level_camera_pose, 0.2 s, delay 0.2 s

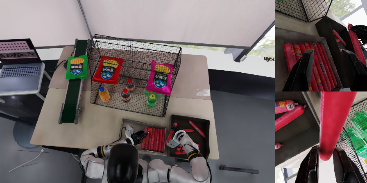R 231 997 251, -9 75 66, -82 -43 38, 16. L 54 1014 222, 81 23 54, 50 -75 -43, 38. Camera 1113, 1 90 44, 100 -1 0
R558749313491575566418457538016 L513754305581523554550425457038

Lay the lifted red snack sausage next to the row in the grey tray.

R542748316482561577417448521000 L516754305584512552541423451038
